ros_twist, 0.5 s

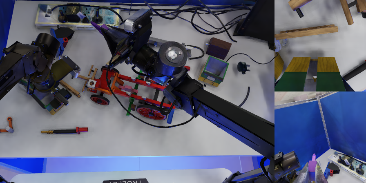R 377 38 314, 64 76 5, 74 -61 -28, 12. L 310 212 73, 1 -2 -100, -72 -69 0, 70. Camera -4 10 856, 38 -7 -92, -4 -100 6

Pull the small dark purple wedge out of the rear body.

right_twist: {linear: {x: -0.106, y: 0.030, z: -0.043}, angular: {x: -0.02, y: -0.10, z: 0.15}}
right_gripper: {position: 0.000}
left_twist: {linear: {x: 0.000, y: 0.000, z: 0.000}, angular: {x: 0.00, y: 0.00, z: 0.00}}
left_gripper: {position: 0.029}
